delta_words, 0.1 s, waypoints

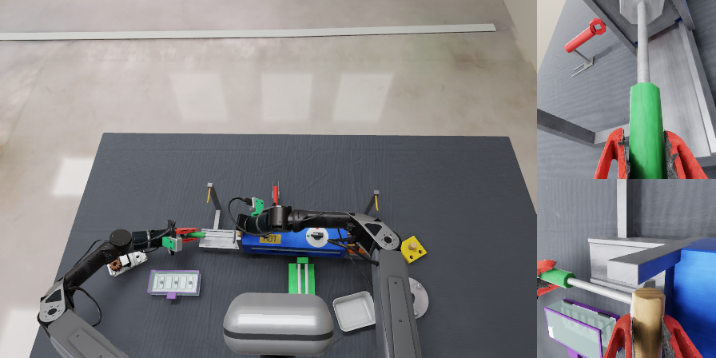R -115 1097 410, -53 82 21, 83 55 -4, 17. L -285 1145 413, 87 42 25, -6 60 -80, 18. Camera 1261, -2 88 48, 100 2 0

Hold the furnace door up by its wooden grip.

R down 7 away 1 tipaway 0 open 15 L left 19 up 2 away 7 tipaway 1 ccw 2 tipleft 2 close 18
